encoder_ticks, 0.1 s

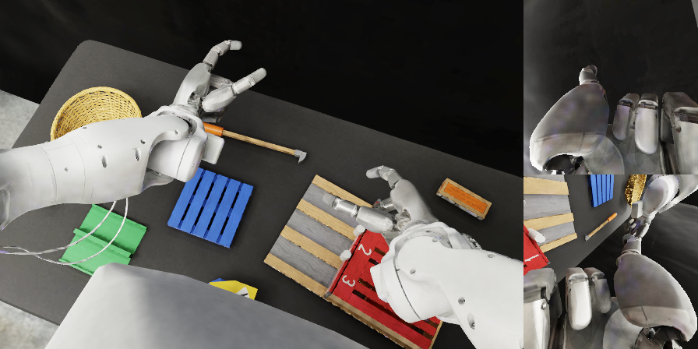R joints 122 -35 -57 111 -4 -41 -9, 452 -72 180, 11 74 -66, -72 52 46, 95, tips -58 -45 196, -59 -156 193, -21 -78 98, -2 -81 93, 17 -87 81. L joints 72 -37 -8 68 0 -38 23, 623 162 183, 66 -75 -9, 64 62 -45, 95, tips -59 48 198, -62 159 193, -19 78 100, 0 81 94, 19 84 83. Camera 197 -11 842, 34 12 -93, 34 -94 0
3432,1651,1402,3306,2006,1578,1949,95,-58,-45,196,-59,-156,193,-21,-78,98,-2,-81,93,17,-87,81,2865,1631,1959,2825,2044,1619,2313,95,-59,48,198,-62,159,193,-19,78,100,0,81,94,19,84,83

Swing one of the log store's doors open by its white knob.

3484,1781,1365,3330,2028,1590,1866,95,-58,-45,196,-59,-156,193,-21,-78,98,-2,-81,93,17,-87,81,2865,1631,1959,2825,2044,1619,2313,95,-59,48,198,-62,159,193,-19,78,100,0,81,94,19,84,83
